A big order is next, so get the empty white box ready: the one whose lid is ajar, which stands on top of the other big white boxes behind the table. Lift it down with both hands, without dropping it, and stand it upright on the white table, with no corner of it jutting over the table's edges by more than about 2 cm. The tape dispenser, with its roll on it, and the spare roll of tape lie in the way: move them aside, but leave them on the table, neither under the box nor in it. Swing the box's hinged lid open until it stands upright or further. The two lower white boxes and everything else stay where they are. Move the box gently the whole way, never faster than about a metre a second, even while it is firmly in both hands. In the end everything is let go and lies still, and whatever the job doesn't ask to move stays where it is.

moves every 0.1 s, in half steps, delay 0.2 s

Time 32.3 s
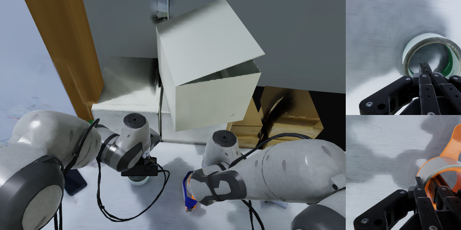C551 R543735343500600500400500498013e569584269 L477739360500600500400500498001e435593287

hold
hold
R512500503500496500490 L502500502500500500540
R523500506500494500490 L506498501500500500540
R549500511500488500490 L514496502500500500537
R564500513500480500490 L518494500500500500528
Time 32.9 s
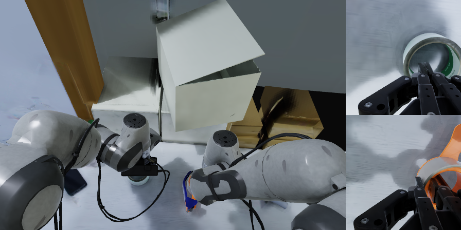C551 R545735343500600500400500495013e569584269 L478739360500600500400500498012e435593287

R547500509500486500490 L514496500500500500520
R545500509500488500490 L510498501500500500511
R551500511500482500490 L510498501
R572500516500480500490 L516498500
R570502515500480500490 L512506501
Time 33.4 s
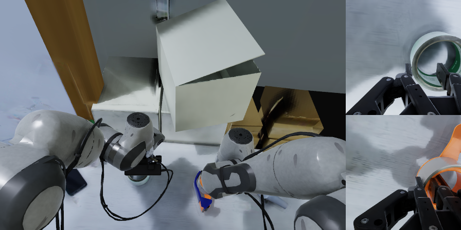C551 R557735346500600500402500481013e571584270 L481738360501600500400501498041e436593287

R564502515500478498490 L508516501
R566504515500480498490 L504522502
R570504517500480500490 L502526504
R568504517500478500490 L500532502
R560504514500482500490 L498532502
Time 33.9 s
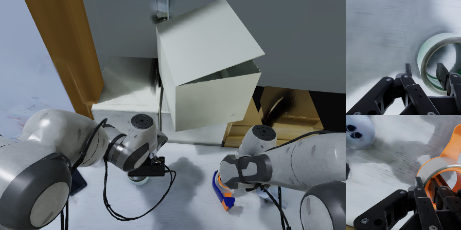C551 R576736350500600500408500461013e576585272 L484742360501600500400501498041e437595291

R549514511500486500490 L498522502
R543522511498486500490 L498512504
R531530509500492500490 L498506502500498502460
R515530506500496500490 L500506500500500502460
R500522500 L500502502500500502463
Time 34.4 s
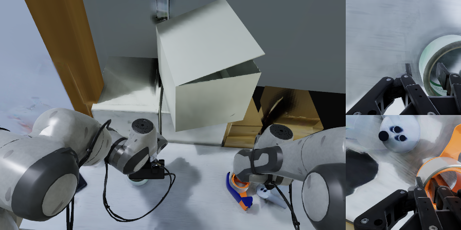C551 R589739353500600500414500449013e579586277 L484747360501600500400501498039e438598294

R500512500 L498500502502500502472
R502504502500500500521 L498500502500500500481
R502504502500500500521 L498500500500500500489
R502504502500500500521 L498484500500500500490
R502502500500500500513 L498466498500500500490
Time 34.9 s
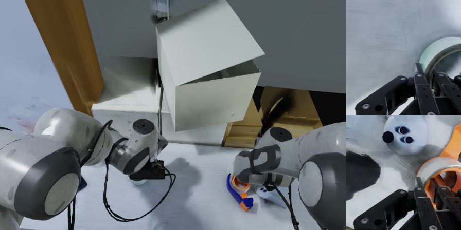C551 R589743353500600500415500448017e580588282 L484748361500600500400500498011e439598294

R502486500 L500450498
R502468500 L500450496
R500454498 L500476496
R500456496 L498494498
R499466494
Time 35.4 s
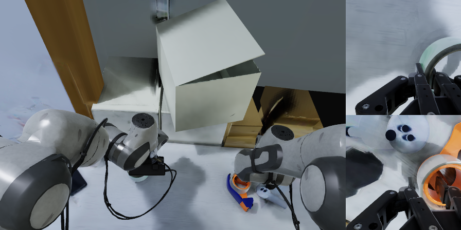C551 R590738354500600501415500448034e579587278 L484739361500600500400500498011e437594289

R500474496
R500478496
R500482496
R500484496
R500486498
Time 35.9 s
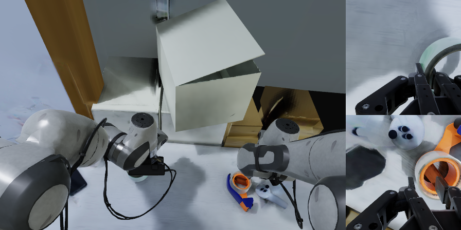C551 R590731354500600500415500448034e578584270 L484739361500600500400500498011e437594289

R500486498
R500486498
R500488498
R500494498
hold
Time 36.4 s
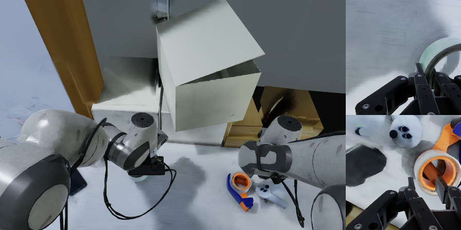C551 R590727353500600501415500448034e578584267 L484739361500600500400500498011e437594289

hold
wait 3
R498490502502502500480 L489500495
R496480504506504501480 L479502492
R491458511513506505482 L454502487
R489444511519506506492 L438504485
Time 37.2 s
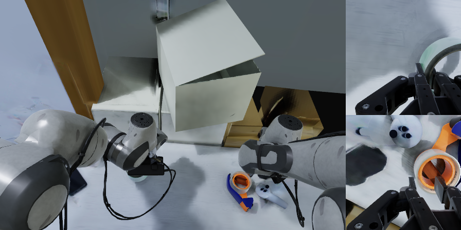C551 R589726354500600501414500449027e577583265 L482739360500600500400500498011e437594288

R493460507512504503500 L455502489
R492462505514506502500 L459504488
R492450517519508506500 L452506485
R489442513519506506500 L442506484
R489444507519506506500 L455510489
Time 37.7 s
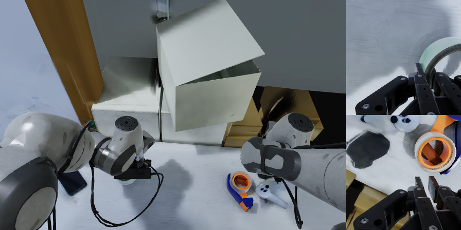C551 R587714358496599515411504454014e576582253 L470740357500600499400500498011e433592285

R490444515521508506500 L473516491
R489448513519506506500 L475518495
R489446509517506504500 L482522500
R490442515521508506500 L494526501
R489446513519508506500 L500524500
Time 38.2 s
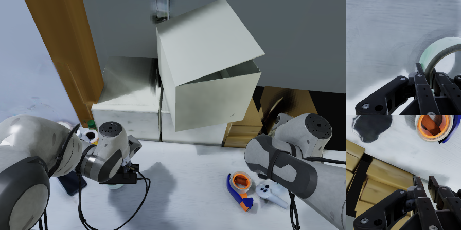C551 R585698362492594533408506460014e576583238 L460743354500600500400500498011e431591284

R489448509519508506500 L500516502
R492442517521508504500 L500508504
R489446513519506504500 L500506504
R489448511519508506500 L500508504500500502524
R490440517521508506500 L500506502500500502524
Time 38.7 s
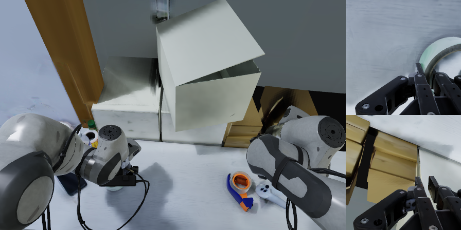C551 R582682366491586550406508468014e576586226 L459747353501600500400501498011e431592287

R489446513519506504500 L500506502500500500523
R491448511519508506500 L498504502500500500514
R490442515521510506500 L498504502500500500505
R487448513519506504500
R489446513519506504500 L502492502
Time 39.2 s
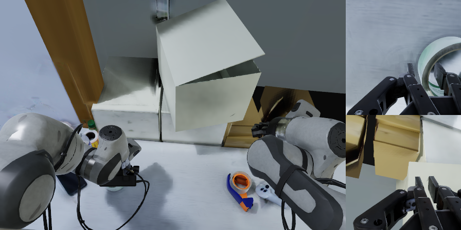C551 R579667371490575565403508477014e577589219 L459747354500600500400500498034e431592287

R492440517521510506500 L500482502
R489446513519508506500 L500476500
R488438515521508506500 L500450496502500500521
R488422521527510507500 L500426496504498500521
R482412524529510507500 L497404494510498501518
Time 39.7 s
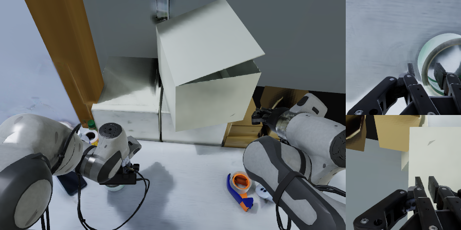C551 R577650375492560580401506486014e577591214 L460742355500600501400500498037e430590281

R484416522527512507500 L497402494516498502509
R488426519525510507500 L499412494520496502500
R490436519523510506500 L499416494522496500500
R496458515515506504500 L500440496516496500500
R493474511508504503500 L497464494510498501500
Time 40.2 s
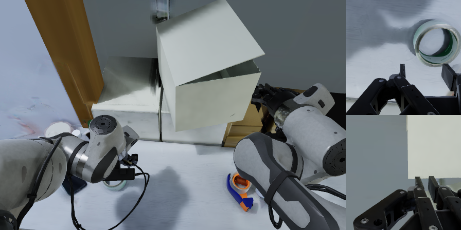C551 R573628380497538592400501496014e577591214 L460717355499599517400500496055e429583260

R498488504 L500488498
R498496502 L498496500
hold
hold
hold
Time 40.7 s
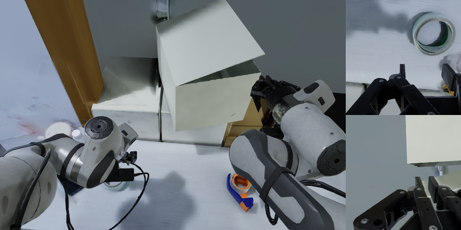C551 R572624382497535594400500497014e576590216 L459713354499598521400500495055e429582250

hold
R497502512 L500490500502498500500
R494504523 L500482502504498500500
R489508545500498500500 L502460502508498501500
R482508560502494500500 L504446500512496501500
R483506566 L504436500514496502500
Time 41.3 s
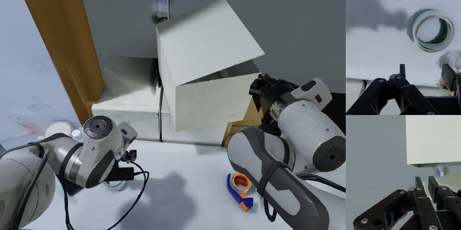C551 R571625386497535594400500497014e576588222 L459709356499597524400500494055e428583246

R487504564 L502438498514496502500
R485490550500498500500 L502440502514496502500
R486482542 L500438502514496502500
R486462520500496500500 L500438502512494501500
R483446508 L502438502512496501500
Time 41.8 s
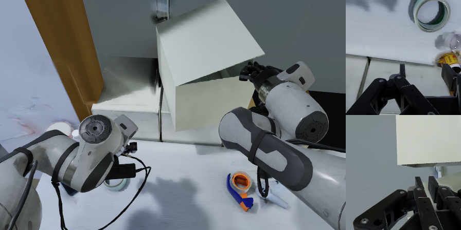C551 R567625401495534594400500495014e577584236 L460691357497593538400500490055e428584231

R471424495498494498500 L504436502514496502500
R463414492498492500500 L502436502514496502500
R453412489500490500500 L500436502514496502500
R447416490500488500500 L500438504514496500500
R434424487498488500500 L502438504514494502500
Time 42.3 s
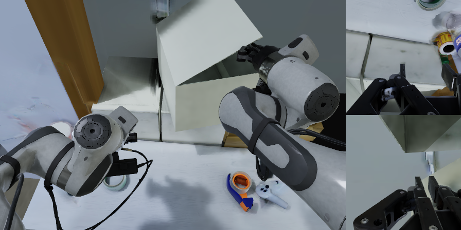C551 R558606401489534593401500488014e573584233 L461674358494587550401501487055e428588218

R428426484498486500500 L502438502514494502500
R434446483500488498500 L502444504512496503500
R440462486500488500500 L500456502508498501500
R444470488500488500500 L500460502508496501500
R438470487500488500500 L502456502510496501500
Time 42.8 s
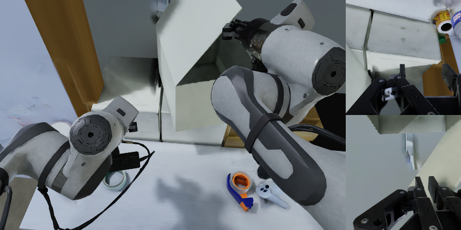C551 R542590398479534592403500478014e571585229 L462660359492580559401502484055e429592210

R436476487500488500500 L502456502510496501500
R436480487500488500500 L500460502508498501500
R434486485500486500500 L500456504508498501500
R434490485500486500500 L502452502510496501500
R442494486500488500500 L502458500510496503500
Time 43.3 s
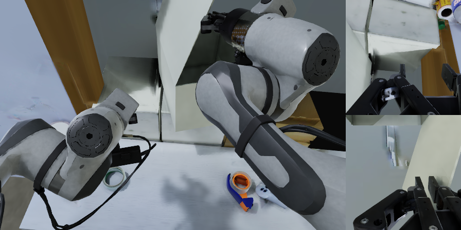C551 R524583394468534588406500466014e572585230 L462647360490574566402503481055e430595205

R444498488500490500500 L502456500510496503500
R438500487500488498500 L502450504512496501500
R455500491500492500500 L500464502508498501500
R477500496500496500500 L500482500
R483500496500496500500 L500484500502498500500
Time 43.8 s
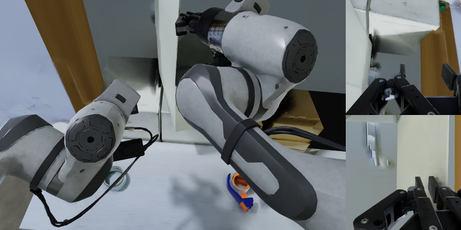C551 R509583390460534585410500457014e573585231 L463636361487567573402504479055e432597202

R493506507496496498540 L508484503
R512514521494500497540 L515494504
R535522541491504495540 L527496509
R535528547489506495535 L532492515
R537528546487504495526 L532492515
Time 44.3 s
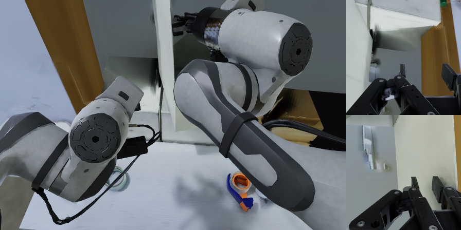C551 R510586394460538583410500456034e573584236 L466633361487566574402504478055e434597202

R537526546487504493518 L532494513
R537526546489504493509 L534494512
R540530550489506493500 L536492512
R524518532492502497500 L521496510
R523516530492502497500 L521496510
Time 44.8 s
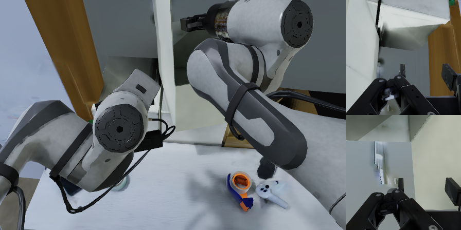C551 R520595407466549580408499461060e571583245 L474631365487566574402504478055e437595207

R530522535489504495500 L527494511
R544532554487506493500 L538492514
R526518537491504495500 L521496510
R523514530491502495500 L521496510
R530522533489504495500 L529494509
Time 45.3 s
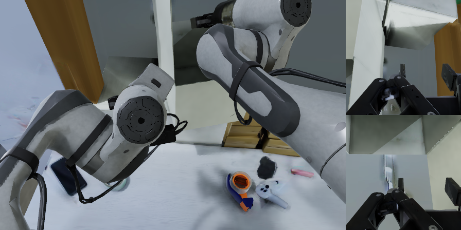C551 R527601418470557576407499464060e571583255 L481630367486566574403504478055e440593212

R544532554487506493500 L538492514
R526520537493504495500 L521494510
R521514530493502495500 L521494510
R532520533489504495500 L529494509
R544532554485506494500 L538494514
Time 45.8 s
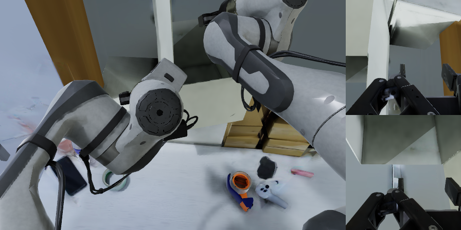C551 R534607426475564572406500467060e571584266 L487628369487566574402504478055e442591216

R526520537491504495500 L521496512
R521514530494502497500 L521496510
R532520533489504495500 L529494509
R546532553487506493500 L538492512
R526518539491504495500 L521496510
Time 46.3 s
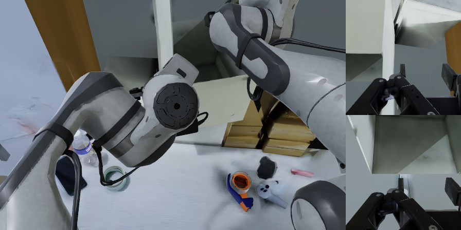C551 R543614436480572566405500470060e572587277 L495627372487566574402504478055e444590220

R521514530491502495500 L521496510
R532518533489504493500 L529494511
R544532554487506493500 L538492514
R526522537492504497500 L521494510
R519510524494502497500 L519496508
